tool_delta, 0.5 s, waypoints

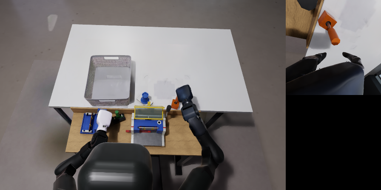R 249 962 522, 19 91 37, -41 -26 87, 36, tips -18 93 167, -19 146 180, -22 93 113, -40 97 114, -58 100 109. L -208 1089 434, -38 83 41, 38 -26 89, 0, tips -11 117 153, -11 145 160, 3 107 105, 22 112 108, 41 115 108. Camera 1141, 2 88 48, 100 -2 0

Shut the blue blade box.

R500501500500500500507t500500500i500500500 L494492511501500501501
